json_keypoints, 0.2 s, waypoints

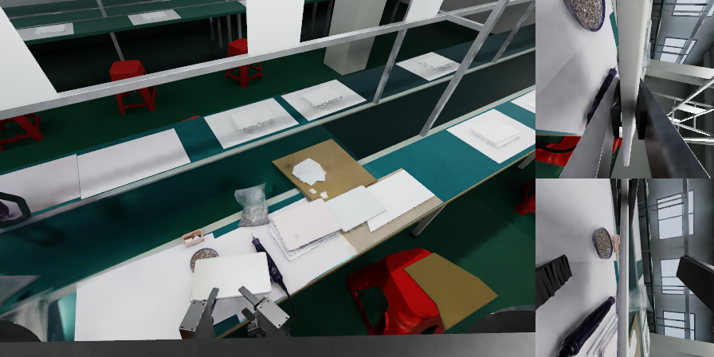R 293 45 175, 68 68 -28, 34 5 94, 96. L 324 142 158, 92 -22 -32, 34 5 94, 10. Base. Camera 60 -2 1017, 66 -3 -75, -2 -100 2
{"right": {"points": [211.7, -35.9, 208.5, 273.7, 42.5, 120.4, 312.9, 48.3, 229.0]}, "left": {"points": [212.9, 167.8, 196.3, 328.5, 142.4, 171.8, 318.5, 141.0, 143.9]}, "base": [0.0, 0.0, 0.000]}

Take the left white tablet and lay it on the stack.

{"right": {"points": [211.8, -36.0, 208.0, 275.0, 42.7, 123.0, 312.0, 48.0, 226.1]}, "left": {"points": [212.0, 167.0, 196.2, 326.1, 141.9, 167.0, 319.3, 140.9, 148.2]}}
